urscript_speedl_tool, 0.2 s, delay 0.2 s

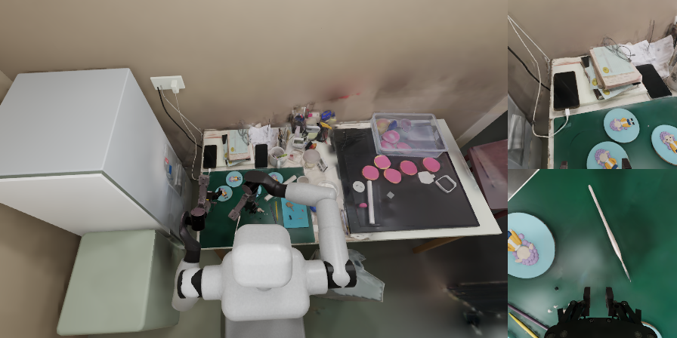R -59 1303 467, -10 99 -13, -79 0 61, 19. L -242 1193 537, 7 59 81, 99 2 -10, 71. Camera 1364, -2 88 48, 100 2 0

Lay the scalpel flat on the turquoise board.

speedl(in_tool([0.042, 0.035, 0.024, 0.04, -0.13, -0.34]), a=5) # right
rq_move(191) # right
speedl(in_tool([0.000, 0.000, 0.000, 0.00, 0.00, 0.00]), a=5) # left
rq_move(0) # left
